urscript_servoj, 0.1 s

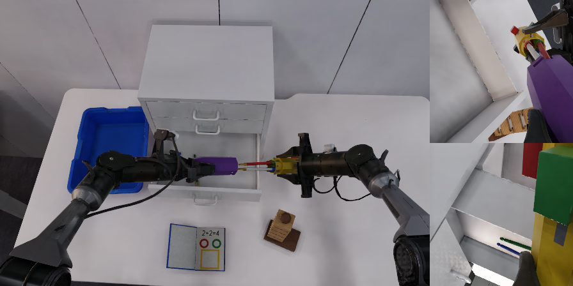R joints 4 96 -58 57 48 46, 354 -143 198, 27 67 -69, -92 -2 -38, 44. L joints -11 87 -55 -75 56 52, 306 63 298, 22 -86 -46, -45 -51 73, 44. Camera 1 7 1014, 46 4 -89, 2 -100 -4
servoj([0.0707, 1.6712, -1.0108, 0.9869, 0.8428, 0.8062]) # right
rq_move(142) # right
servoj([-0.1983, 1.5218, -0.9586, -1.3112, 0.9805, 0.9119]) # left
rq_move(142) # left

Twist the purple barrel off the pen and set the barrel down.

rq_move(255) # right
servoj([-0.1728, 1.4667, -0.9305, -1.2527, 0.9864, 0.8422]) # left
rq_move(255) # left
